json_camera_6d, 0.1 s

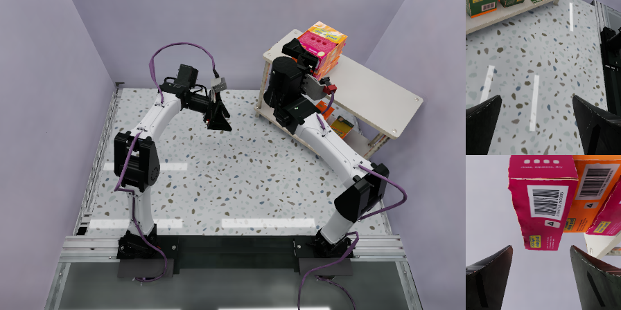R 178 -298 749, 54 -73 42, -1 50 87, 67. L -18 -119 901, 93 22 30, 9 64 -77, 86. Camera 962, 3 -47 -88
{"right": {"position": [0.178, -0.298, 0.749], "rotation": [0.840, 0.474, -0.264, -0.008, 0.497, 0.868], "gripper": 0.067}, "left": {"position": [-0.018, -0.119, 0.901], "rotation": [0.361, -0.739, -0.568, 0.094, 0.635, -0.767], "gripper": 0.086}}

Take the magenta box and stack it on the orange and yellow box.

{"right": {"position": [0.171, -0.284, 0.737], "rotation": [0.828, 0.479, -0.292, 0.010, 0.508, 0.861], "gripper": 0.068}, "left": {"position": [-0.018, -0.119, 0.901], "rotation": [0.361, -0.740, -0.568, 0.094, 0.635, -0.767], "gripper": 0.087}}
